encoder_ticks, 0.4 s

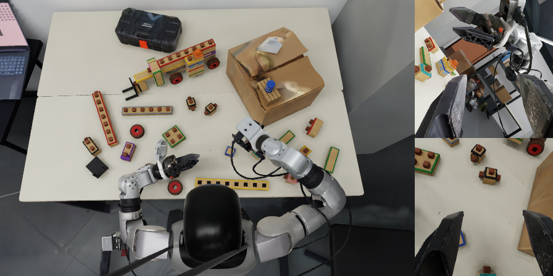R joints -55 -70 23 -28 79 62 -5, 333 -98 172, 63 49 -61, 71 -67 20, 55. L joints -17 27 11 -11 -83 68 -40, 239 44 169, 24 -94 25, -55 9 83, 46. Camera 14 3 1034, 32 0 -95, -2 -100 -1
1418,1252,2312,1726,2950,2751,1988,55,1858,2354,2176,1921,1109,2819,1589,46

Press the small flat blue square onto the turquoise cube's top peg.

1364,1280,2465,1778,2771,2754,2218,56,1858,2354,2176,1921,1109,2819,1589,47
